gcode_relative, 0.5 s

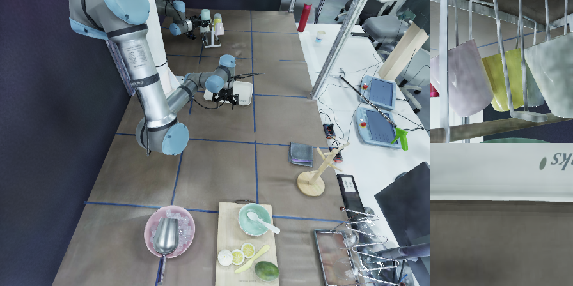R 418 -211 74, 0 1 -100, 99 -13 0, 87. L 239 558 202, 60 79 -13, -79 61 3, 71. Camera 419 -1130 1006, -4 58 -82, 100 7 0

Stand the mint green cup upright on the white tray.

T1 G91 G1 X-0.1 Y-0.8 Z0.9 A0.0 B0.0 C0.0 S87.1
T2 G91 G1 X8.9 Y-28.0 Z3.7 A0.7 B-1.3 C-6.0 S31.4
